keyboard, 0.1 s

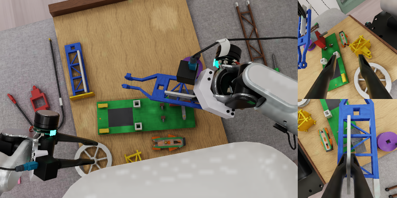R 97 629 132, -37 93 1, 28 10 96, 5. L -118 647 22, 90 44 -2, -20 37 -91, 33. Camera 781, 0 98 20, 100 0 0

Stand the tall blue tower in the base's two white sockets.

R> a2 s4 q2 x5 L> d2 e2 j1
